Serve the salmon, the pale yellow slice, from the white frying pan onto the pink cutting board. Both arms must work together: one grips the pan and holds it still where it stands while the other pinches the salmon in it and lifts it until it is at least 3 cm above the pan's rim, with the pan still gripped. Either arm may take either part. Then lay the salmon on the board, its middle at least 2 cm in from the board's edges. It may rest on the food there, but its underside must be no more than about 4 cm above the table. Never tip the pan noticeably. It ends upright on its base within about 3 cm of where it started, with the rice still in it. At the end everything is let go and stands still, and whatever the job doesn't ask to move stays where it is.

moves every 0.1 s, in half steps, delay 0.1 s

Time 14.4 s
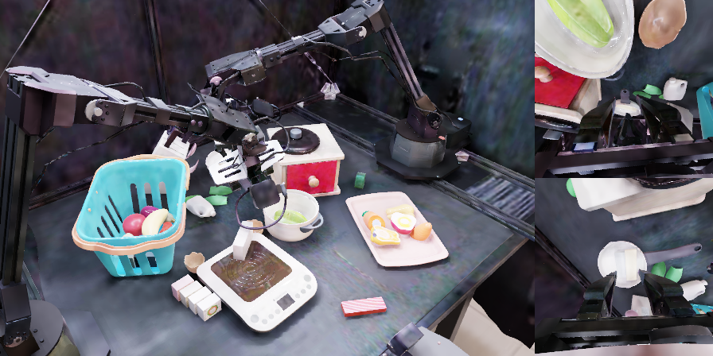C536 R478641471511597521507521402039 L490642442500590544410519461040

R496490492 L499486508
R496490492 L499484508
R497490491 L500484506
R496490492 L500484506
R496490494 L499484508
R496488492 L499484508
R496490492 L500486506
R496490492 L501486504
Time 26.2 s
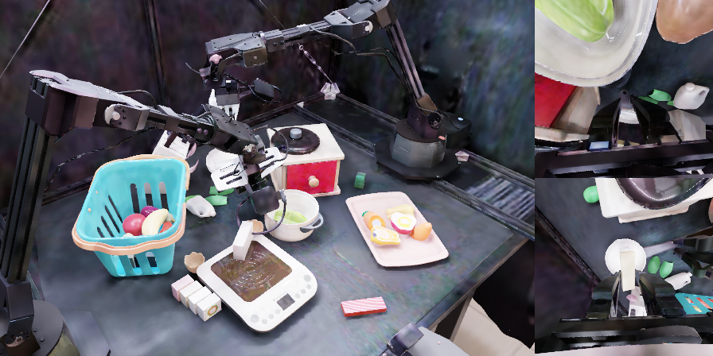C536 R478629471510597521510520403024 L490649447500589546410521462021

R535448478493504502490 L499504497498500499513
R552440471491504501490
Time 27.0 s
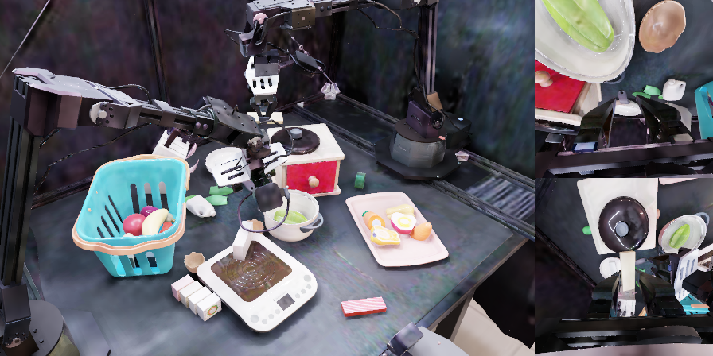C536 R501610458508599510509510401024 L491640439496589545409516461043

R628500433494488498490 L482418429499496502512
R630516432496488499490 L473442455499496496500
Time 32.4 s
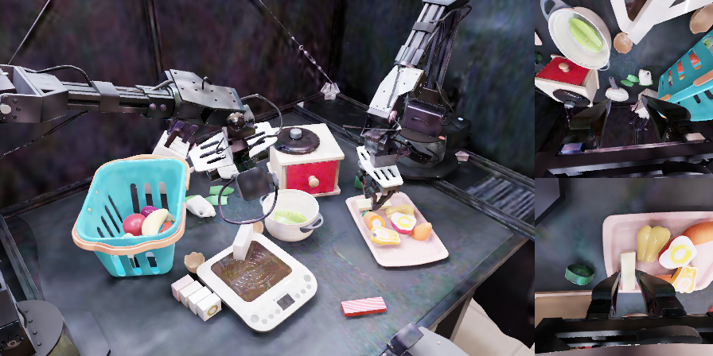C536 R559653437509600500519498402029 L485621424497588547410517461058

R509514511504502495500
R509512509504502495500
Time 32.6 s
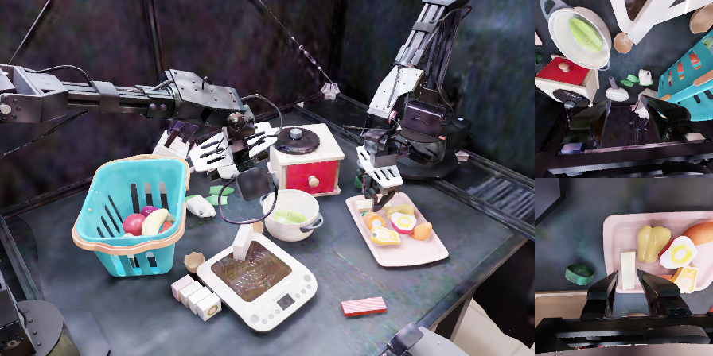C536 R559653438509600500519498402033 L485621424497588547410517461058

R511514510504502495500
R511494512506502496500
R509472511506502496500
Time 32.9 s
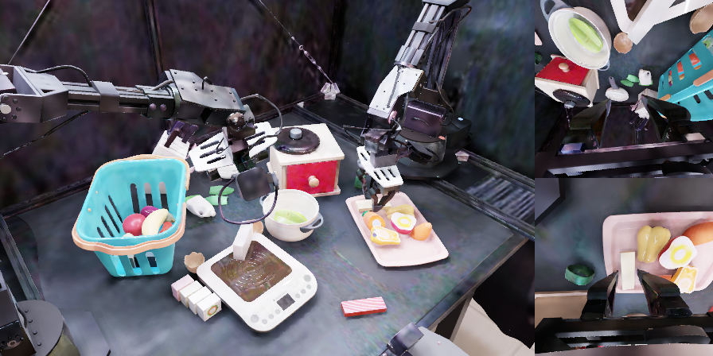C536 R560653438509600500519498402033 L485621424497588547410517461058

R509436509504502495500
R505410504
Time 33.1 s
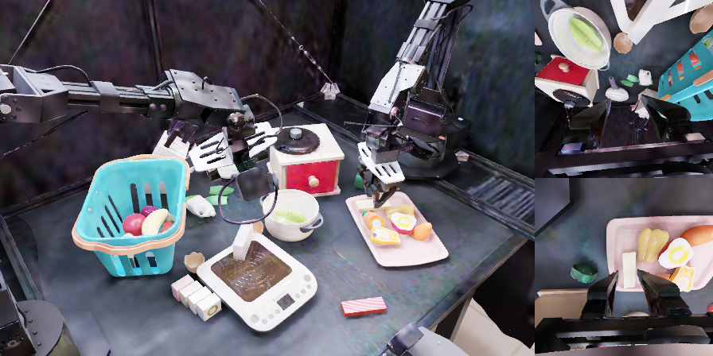C536 R560650438510600501520499402033 L485621424497588547410517461058

R505392504503504497527
R503384505503504497527
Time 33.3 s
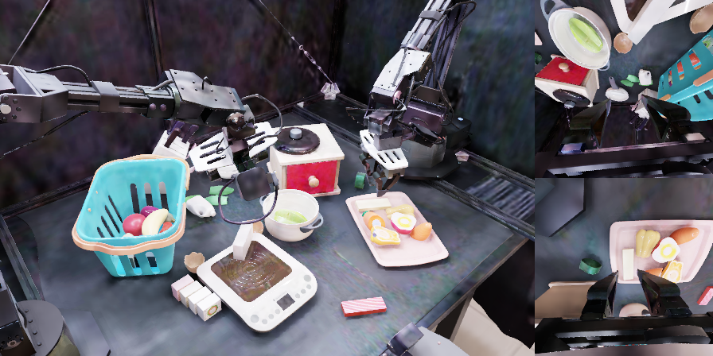C536 R560641438510600501520499402038 L485621424497588547410517461058

R503426505503504497517
R502468501
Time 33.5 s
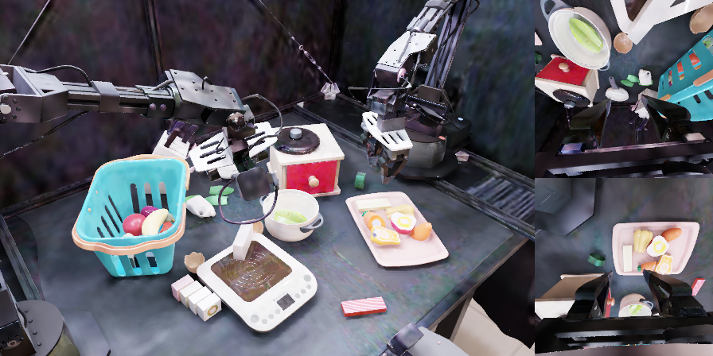C536 R561631439510600501520499402058 L485621424497588547410517461058

R501498503503504497500
R502504501
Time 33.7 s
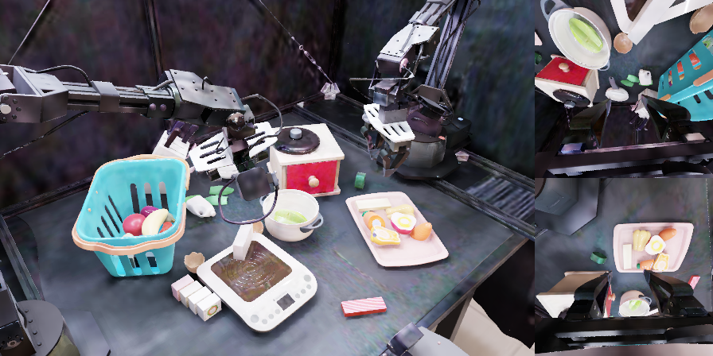C536 R561628439510600501520499402059 L485621424497588547410517461058

R503506499
R501506498
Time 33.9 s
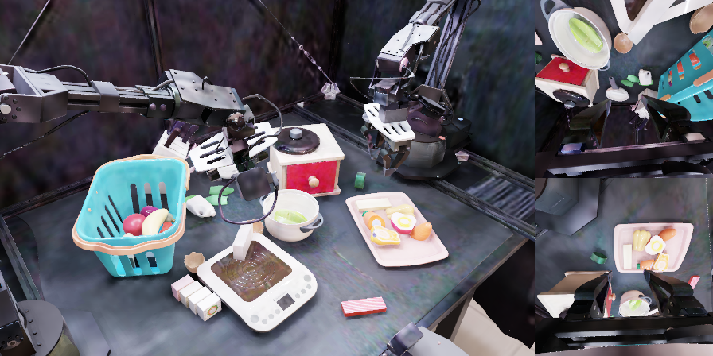C536 R561628439510600501520499402059 L485621424497588547410517461058

R501506498
R500506500
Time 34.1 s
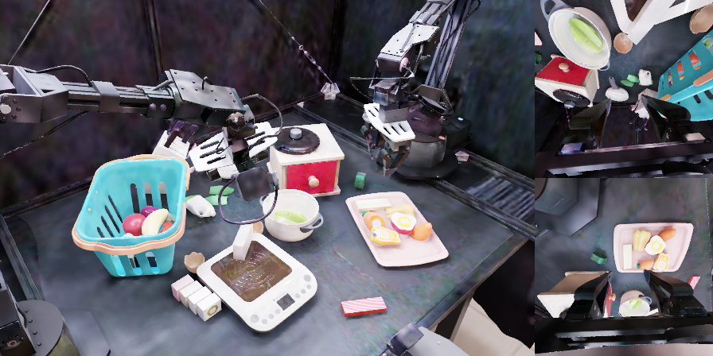C536 R561628439510600501520499402059 L485621424497588547410517461058

R499506497
R501506498
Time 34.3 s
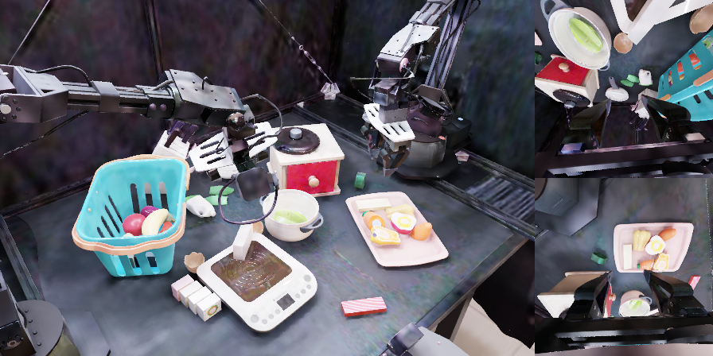C536 R561628439510600501520499402059 L485621424497588547410517461058

R500506500
R502506501
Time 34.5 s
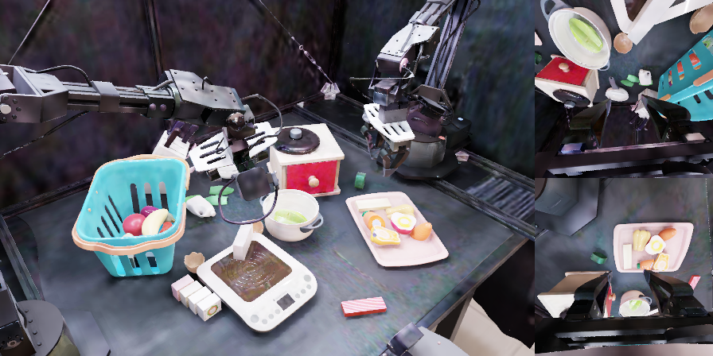C536 R561628439510600501520499402059 L485621424497588547410517461058

R502506501
R502506501
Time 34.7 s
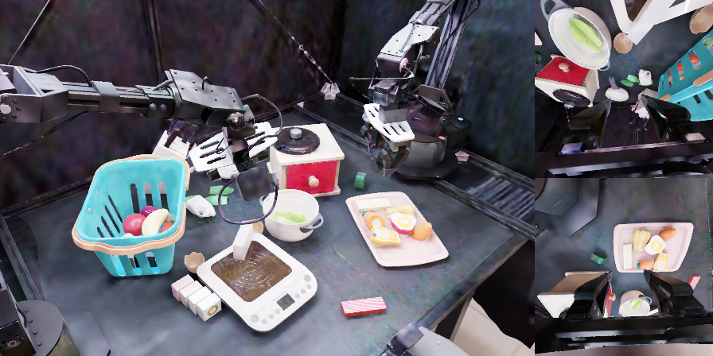C536 R561628439510600501520499402059 L485621424497588547410517461058

R500506500
R500506500
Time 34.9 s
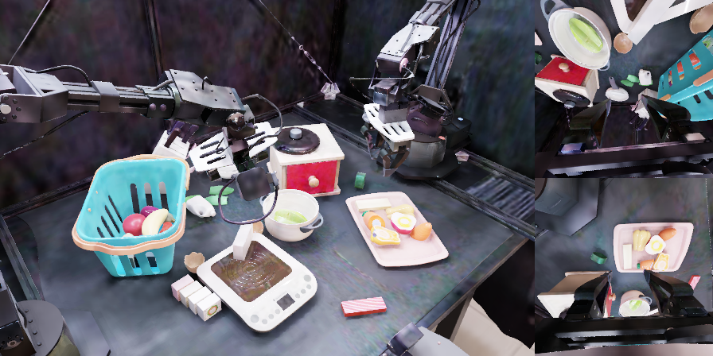C536 R561628439510600501520499402059 L485621424497588547410517461058

R502506501
R502506501
R502506501
R502506501
R503506499
R500506500
R500506500
R503506499
R500506500
R500506500
done
